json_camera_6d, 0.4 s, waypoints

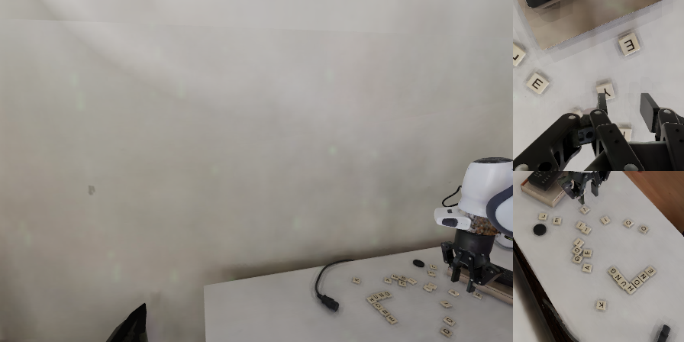R 561 303 678, 3 96 29, 27 27 -92, 38. Camera 545, 0 -95 -30
{"arm": {"position": [0.561, 0.303, 0.678], "rotation": [0.962, -0.112, 0.250, 0.271, 0.273, -0.923], "gripper": 0.038}}

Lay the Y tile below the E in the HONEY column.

{"arm": {"position": [0.559, 0.323, 0.699], "rotation": [0.862, -0.150, 0.484, 0.507, 0.259, -0.822], "gripper": 0.038}}
